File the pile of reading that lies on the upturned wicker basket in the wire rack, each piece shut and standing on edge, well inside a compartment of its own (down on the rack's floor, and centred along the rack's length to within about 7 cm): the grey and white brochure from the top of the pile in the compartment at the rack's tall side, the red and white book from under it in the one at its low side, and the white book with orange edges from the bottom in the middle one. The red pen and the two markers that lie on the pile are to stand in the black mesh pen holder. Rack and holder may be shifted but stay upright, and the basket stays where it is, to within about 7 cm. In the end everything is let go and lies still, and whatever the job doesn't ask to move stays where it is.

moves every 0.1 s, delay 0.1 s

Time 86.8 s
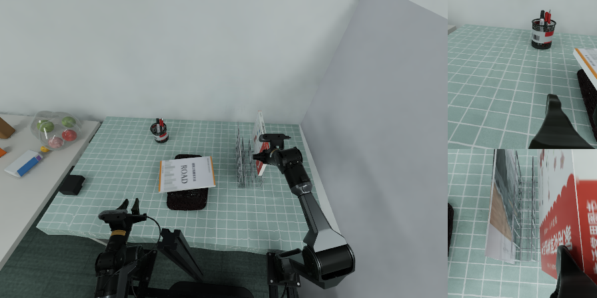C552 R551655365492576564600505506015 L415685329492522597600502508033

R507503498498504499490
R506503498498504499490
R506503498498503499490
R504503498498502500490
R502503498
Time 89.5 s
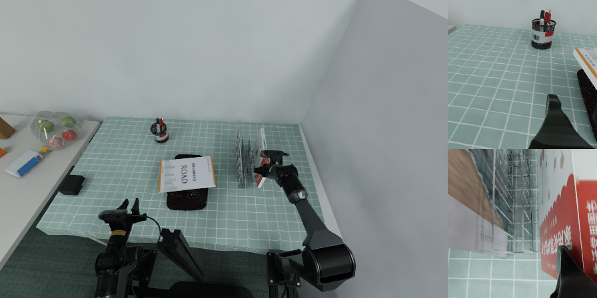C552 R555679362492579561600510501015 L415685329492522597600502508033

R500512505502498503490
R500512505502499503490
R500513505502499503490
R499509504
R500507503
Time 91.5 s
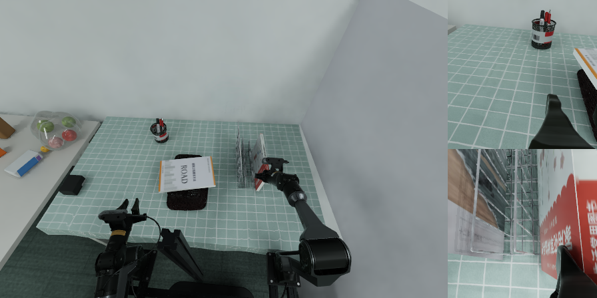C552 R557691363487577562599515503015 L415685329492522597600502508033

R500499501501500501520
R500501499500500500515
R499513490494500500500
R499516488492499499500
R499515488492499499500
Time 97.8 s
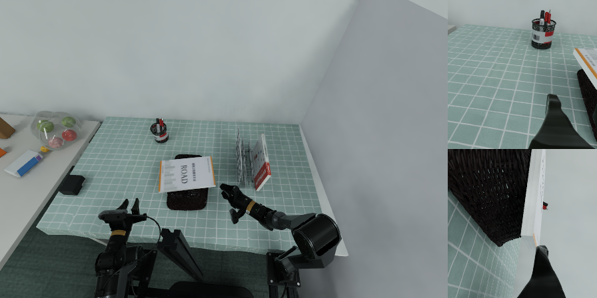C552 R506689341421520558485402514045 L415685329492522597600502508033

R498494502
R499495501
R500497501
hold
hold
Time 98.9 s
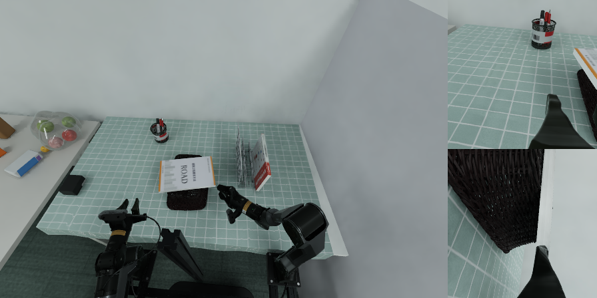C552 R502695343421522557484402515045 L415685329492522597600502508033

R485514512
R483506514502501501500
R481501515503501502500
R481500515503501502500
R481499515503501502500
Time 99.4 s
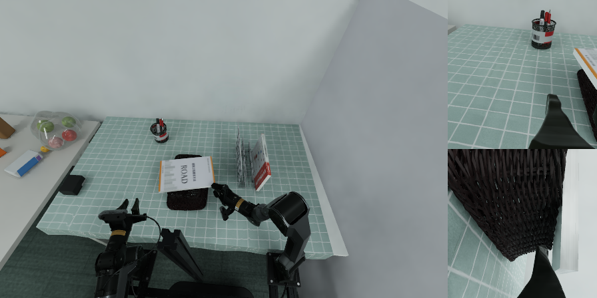C552 R496699348421521558484402514045 L415685329492522597600502508033

R481499514502501502500
R480499514502501502500
R480499514502501502500
R487501509
R491502507501501500500
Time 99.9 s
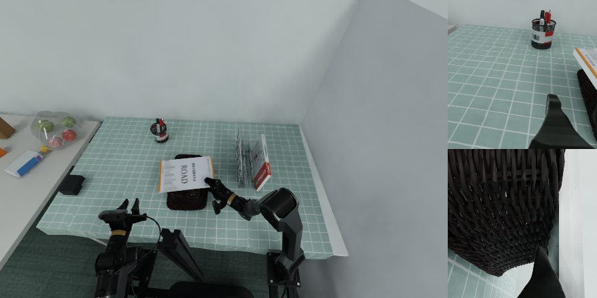C552 R487698354421515559489401510045 L415685329492522597600502508033

R492502506501501500500
R494499505501501501495
R497495503501501501495
R499492501501500501471
R500487500502500502474
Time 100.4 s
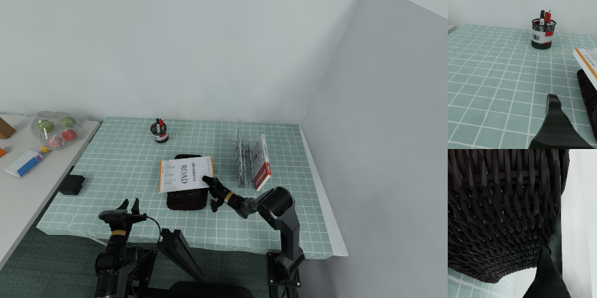C552 R485698356420513559490401509035 L415685329492522597600502508033

R499483500503500503472
R499479500504500504484
R499483500503500503486
R499485500503500503487
R499485500503500503487
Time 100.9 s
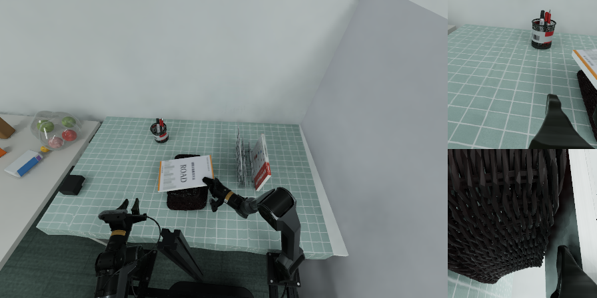C552 R485697356420513559490401509015 L415685329492522597600502508033

R499485500503500503490
R499485500503500503490
R499485500503500503490
R499486500503500504490
R499488500502500503490
R499491500502500503490
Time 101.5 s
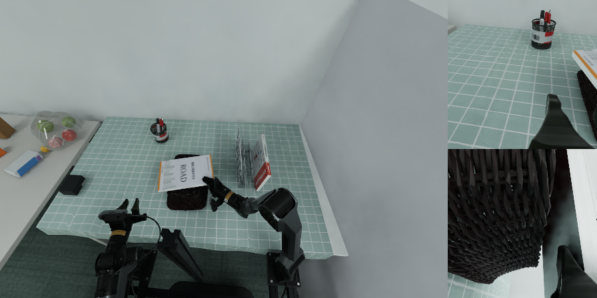C552 R485695356420512559491401508014 L415685329492522597600502508033

R499492500
R500493500
R500493500
R500493500
R500493500
R500494500
R500494500
R499493500
R500494500
R500494500
R500494500
R499487500502500503490
R500480500503500504490
R501468500503500506490
R501456500504500508490
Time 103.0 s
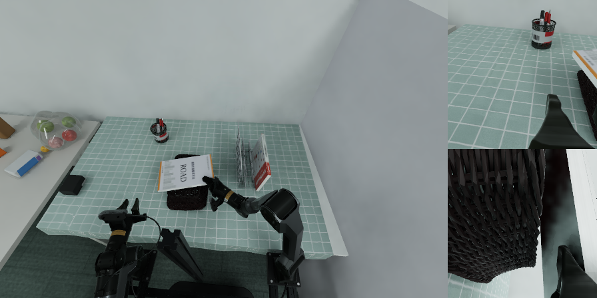C552 R485694356421513559490401508014 L415685329492522597600502508033

R503443502501501511490
R506434504499503513490
R513431509492505513490
R518435514486508511490
R525443518480510510490
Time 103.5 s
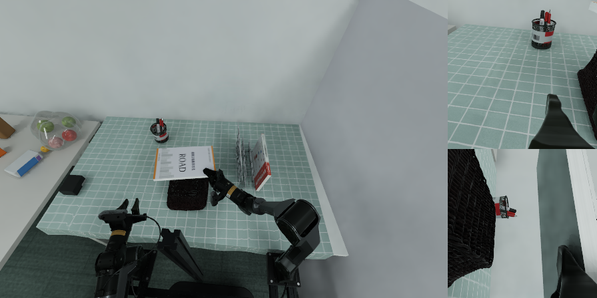C552 R487673356421502561505401510014 L415685329492522597600502508033

R529449519478512510490
R532453519477513510490
R533453517478513511490
R535455516478514512490
R535456514479514512490
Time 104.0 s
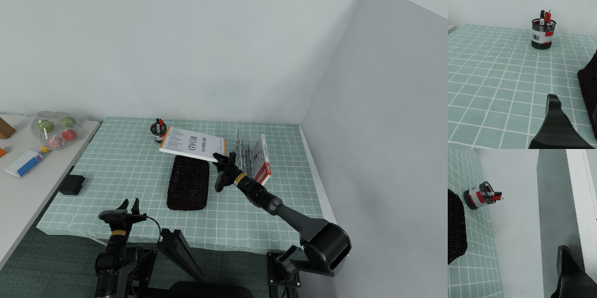C552 R500651362432506573528410534014 L415685329492522597600502508033

R535460511479515512490
R536463509479515512490
R535468507479515511490
R535471505478515512490
R534475503479515512490
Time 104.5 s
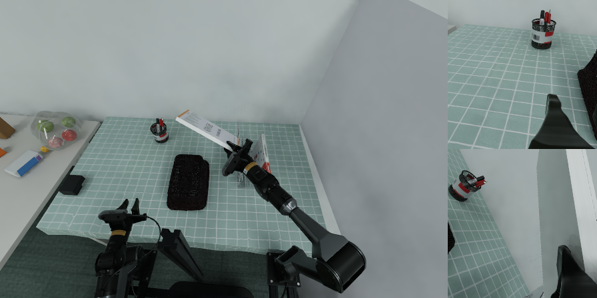C552 R511639365444514582549426546014 L415685329492522597600502508033

R534477501479516511490
R535480500481517510490
R537482500481518509490
R537484499482518510490
R537486498482519509490
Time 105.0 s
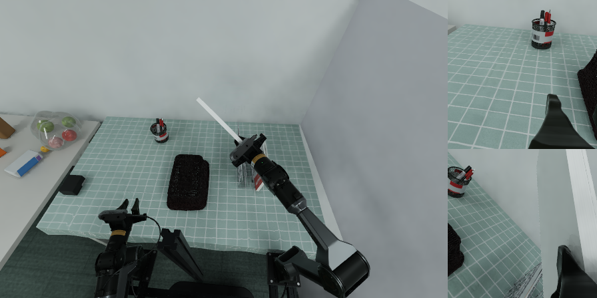C552 R521633366457527586570450551014 L415685329492522597600502508033

R536488497482519509490
R536490496482519509490
R536493496483520508490
R534497496482520508490
R532501496481521508490
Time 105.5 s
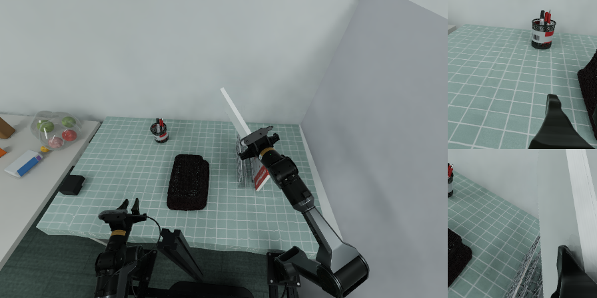C552 R531628365470539587588475541014 L415685329492522597600502508033

R532503496481521507490
R531505496481521506490
R530505495481521506490
R527508494482520506490
R525511493482520505490
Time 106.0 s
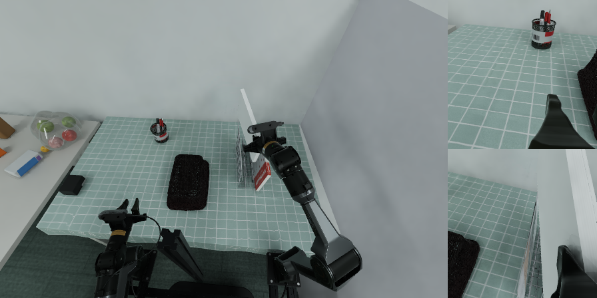C552 R537629366483553583597497522014 L415685329492522597600502508033

R520518493484516503490
R517524493486513500490
R514530494489510497490
R513533494491507495490
R513529495492505494490
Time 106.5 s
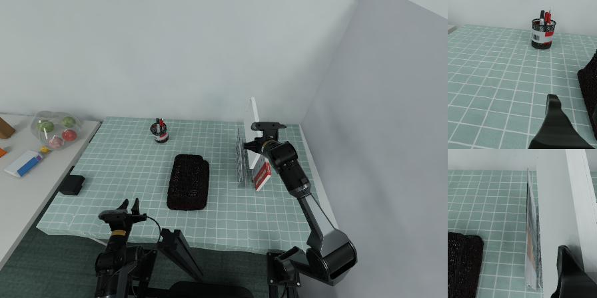C552 R539636365489563577599509507014 L415685329492522597600502508033

R512522495494504493490
R512515495496504493490
R512512495497504493490
R514511495497504493490
R516509494497504493490
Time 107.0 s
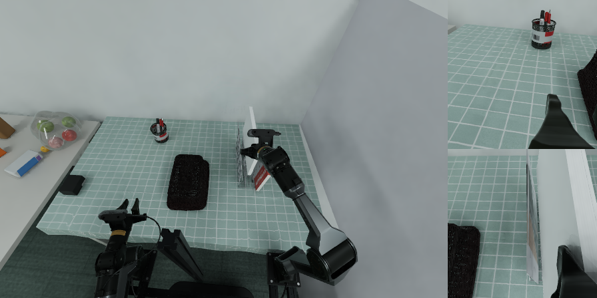C552 R538645366490566574599509505014 L415685329492522597600502508033

R516508494497503493490
R516507493497504493490
R516506494497504492490
R516505494497504492490
R517502494498503492490
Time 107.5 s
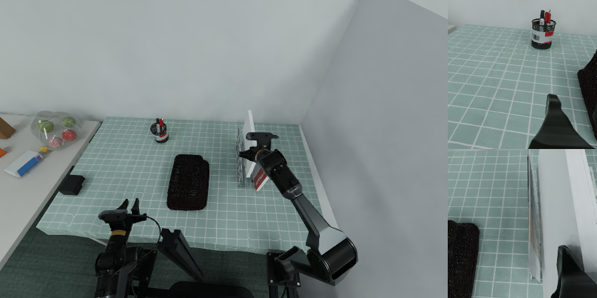C552 R537649366490567574599509505014 L415685329492522597600502508033

R517500494498503493490
R517499493498503493490
R518498493497504493490
R518498493497504492490
R517499493497504493490
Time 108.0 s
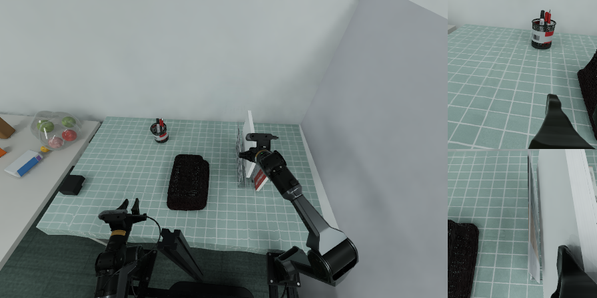C552 R538650366491566574600508505014 L415685329492522597600502508033

R514500494497503494490
R509502495497502497490
R505502497497501498490
R503503498
R501502499
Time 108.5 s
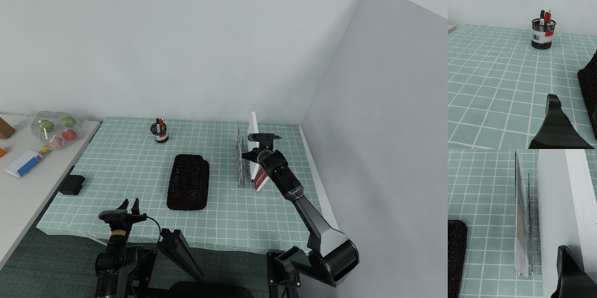C552 R541649364496568573600503502014 L415685329492522597600502508033

R500502500
hold
hold
hold
hold
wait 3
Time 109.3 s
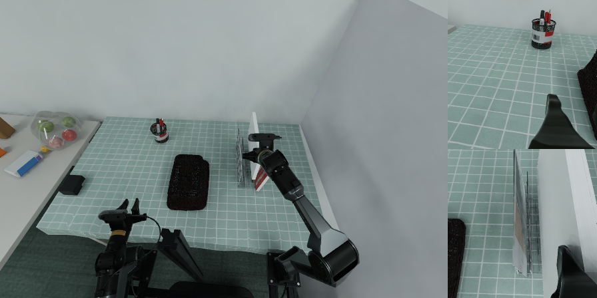C552 R541649364496569573600503502014 L415685329492522597600502508033

hold
R500503501
R500506501
R500510500
R499515501
R498517501501500499490
R498516501
R497514501
R497513501502499499490
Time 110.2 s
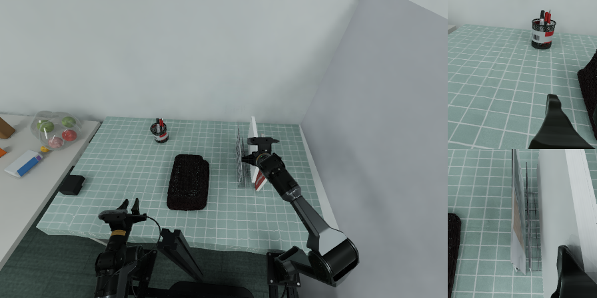C552 R541656364497570571600502502014 L415685329492522597600502508034

R496513500
R496513500502499498490
R495514500
R496515500502500498490
R497519501
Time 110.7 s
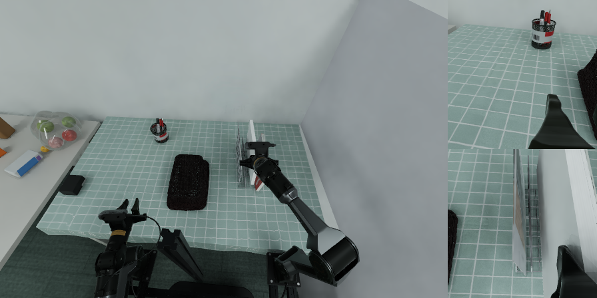C552 R540661364498569572600500503014 L415685329492522597600502508034

R499523501
R501527501501500498490
R502530501
R502531501
R502531501500500498490
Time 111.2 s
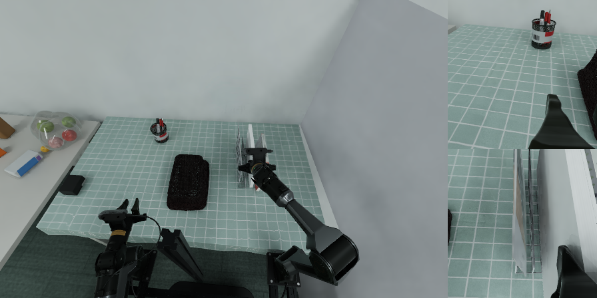C552 R540671364499568573600499503014 L415685329492522597600502508034

R503530501
R503529501500500497490
R504522500
R505520500
R505519499
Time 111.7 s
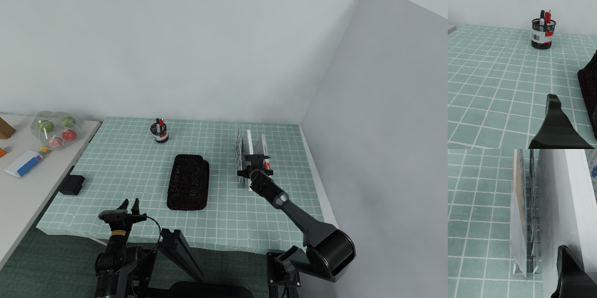C552 R540680365499568573600498503014 L415685329492522597600502508034

R505519499
R506515498
R507514498500502498490
R507513497500502497490
R507514497500502497490
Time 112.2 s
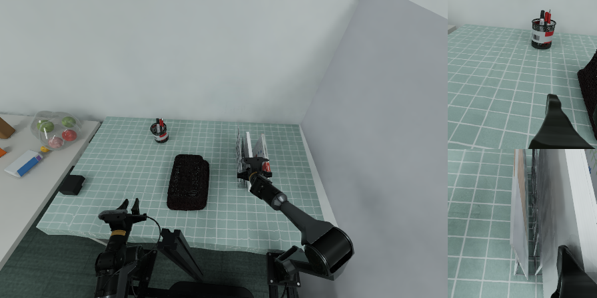C552 R540684365498567574600498504014 L415685329492522597600502508034

R507514497499502497490
R507514496499502497490
R506514496499501497490
R507512496498502497490
R507509496498502497490
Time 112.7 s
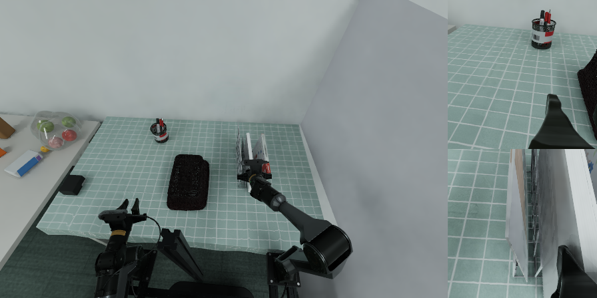C552 R540687366498566575600498504014 L415685329492522597600502508034

R508507496498502497490
R508506495498502497490
R508506495498502497490
R509506495498503497490
R508506496498503497490
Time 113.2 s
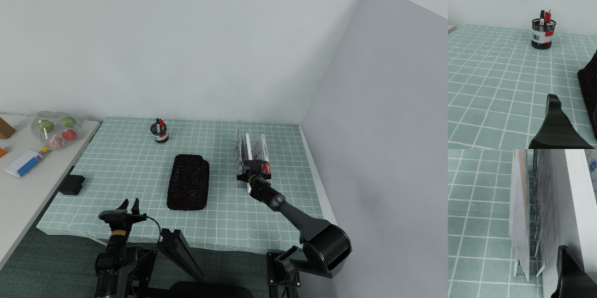C552 R540688365498567575600498504014 L415685329492522597600502508034

R507504497499502497490
R505502498
R502500499
hold
R501499500500501500518
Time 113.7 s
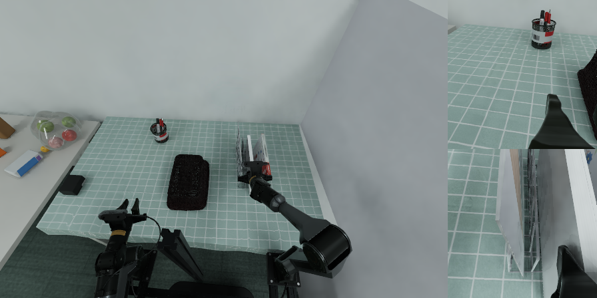C552 R541689364500567574600496503014 L415685329492522597600502508034

R501499500500501500518
R502500500500501500514
R503514496496501499500
R503518495495501499500
R504517495495501498500
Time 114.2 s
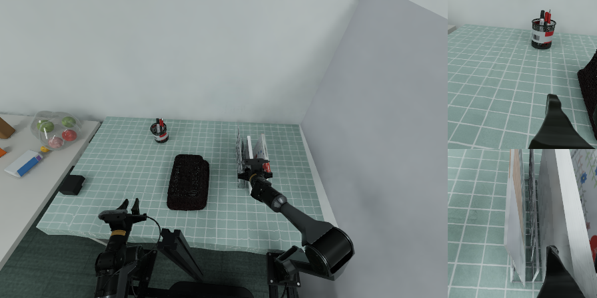C552 R541685366499564577600497504031 L415685329492522597600502508034

R503514496496501499500
R502509497497501500500
R501505499
R500497495
R500491490
